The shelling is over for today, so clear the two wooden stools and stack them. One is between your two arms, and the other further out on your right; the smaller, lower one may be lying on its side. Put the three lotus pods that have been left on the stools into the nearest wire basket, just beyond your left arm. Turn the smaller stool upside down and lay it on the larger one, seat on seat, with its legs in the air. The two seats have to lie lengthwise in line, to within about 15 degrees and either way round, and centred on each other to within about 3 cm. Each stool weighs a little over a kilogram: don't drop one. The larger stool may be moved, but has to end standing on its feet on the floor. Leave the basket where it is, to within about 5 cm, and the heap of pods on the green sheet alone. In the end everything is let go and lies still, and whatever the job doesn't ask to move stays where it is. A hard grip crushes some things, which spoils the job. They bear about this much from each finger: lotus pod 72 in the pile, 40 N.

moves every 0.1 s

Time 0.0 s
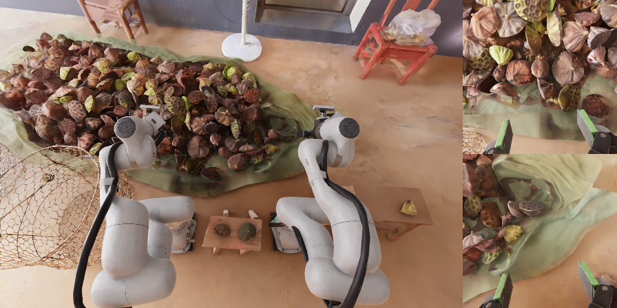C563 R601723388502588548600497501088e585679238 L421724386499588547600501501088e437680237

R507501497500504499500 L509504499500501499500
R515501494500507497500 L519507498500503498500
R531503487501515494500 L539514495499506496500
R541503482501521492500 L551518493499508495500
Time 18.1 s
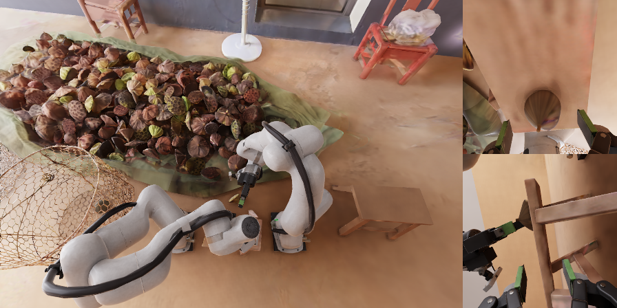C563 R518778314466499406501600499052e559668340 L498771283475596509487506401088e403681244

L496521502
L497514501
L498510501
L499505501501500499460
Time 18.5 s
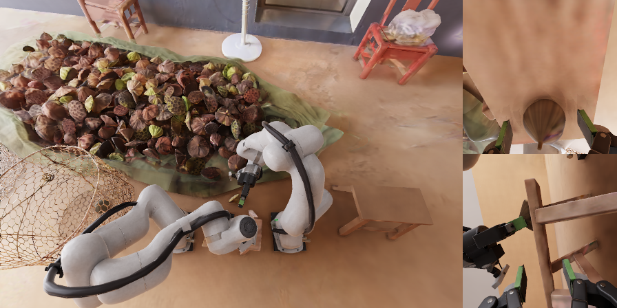C563 R518778314466499406501600499052e559668340 L497776283475596509487506401086e403681244

L500503501501501500460e499504496
L500502500500500500460
L500501501500500500460
L500500501500500500460
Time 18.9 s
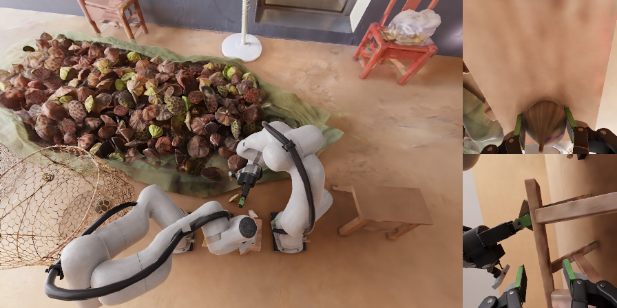C563 R518778314466499406501600499052e559668340 L497776284475596510486507401054e403682244

L499502498499500500460
L499502497499500500460
L499502498499500500460
L500497497499500500460
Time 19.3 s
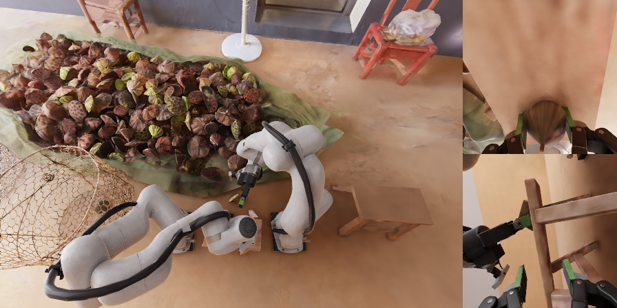C563 R518778314466499406501600499052e559668340 L497776283475596510486506401052e402682244

L502491497
L505478498
L508469500
L507470500
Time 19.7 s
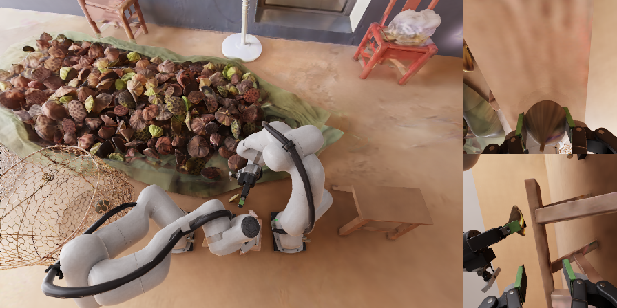C563 R518778314466499406501600499052e559668340 L499767282476597508486505401052e402681244

L505477500
L502489501
L500496502
L499500502
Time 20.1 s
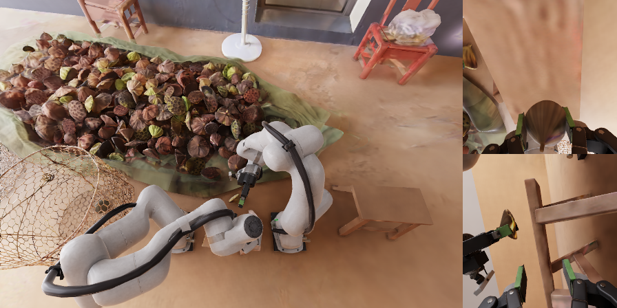C563 R518778314466499406501600499052e559668340 L500763281475597509486505401052e403681244

L500500502
L500500502
L500499502
L500499502
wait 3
L500492503501499500490
L499485505
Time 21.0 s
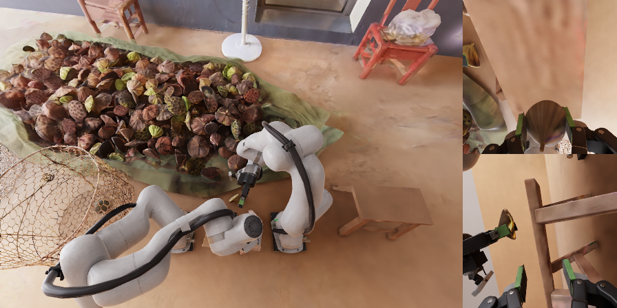C563 R518778314466499406501600499052e559668340 L500761283475596510487507401052e404682243

L493469523502491501490
L486460541504485502490
L477458558505479503490
L472464560506475504490
